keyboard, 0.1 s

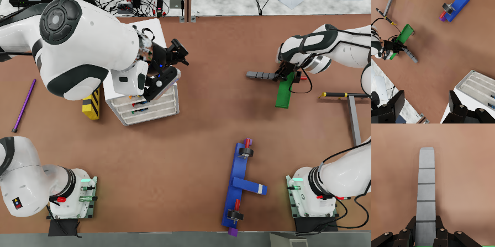R 461 986 632, -24 97 6, 31 1 95, 30. L -29 533 361, 43 85 32, -72 53 -45, 70. Camera 1039, 0 93 36, 100 1 0

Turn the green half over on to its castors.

R> x30 L> x1
